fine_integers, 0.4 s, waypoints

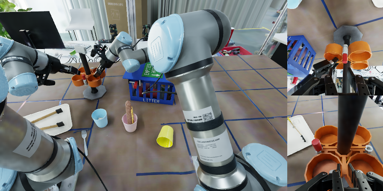R 599 234 150, 11 66 -75, 99 -17 1, 22. L 494 296 241, 59 -36 -72, 41 91 -11, 32. Camera -144 -25 651, 73 -3 -68, -6 -100 -2
59907,23382,14976,-19638,-16644,-7536,2210,49386,29611,24070,4499,23620,-3358,3243

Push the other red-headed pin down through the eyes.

59895,23376,14992,-19642,-16643,-7526,19,43437,31638,13279,3222,27678,-3330,3231
